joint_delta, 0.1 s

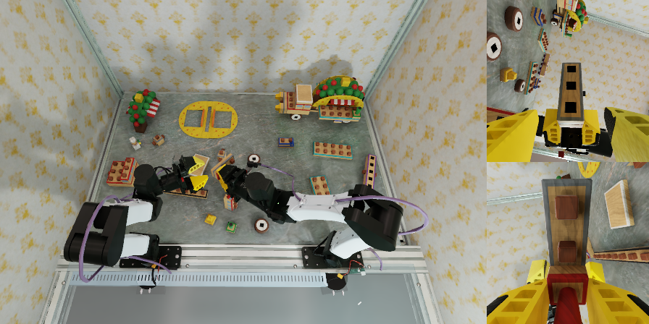R joints 62 85 37 33 12 100, 227 69 178, 61 75 -26, -25 -12 -96, 30. L joints -3 76 10 62 60 -105, 246 131 167, 39 -92 -3, 30 9 95, 62. Camera -165 3 954, 49 -1 -87, 0 -100 1

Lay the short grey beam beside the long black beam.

R500499504496499496470 L495513499546516496499
